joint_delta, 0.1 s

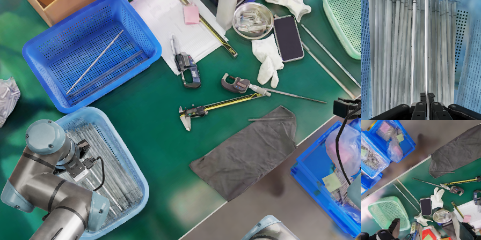R joints 44 -128 110 -95 -70 -41, 371 -363 432, 50 -2 -87, 2 100 -1, 88. L joints 65 -103 142 -129 -88 -63, 346 304 76, 3 3 -100, -63 78 1, 6. Camera 73 17 1257, 31 -1 -95, -3 -100 0

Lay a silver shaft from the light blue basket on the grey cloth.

L500456464579500500494
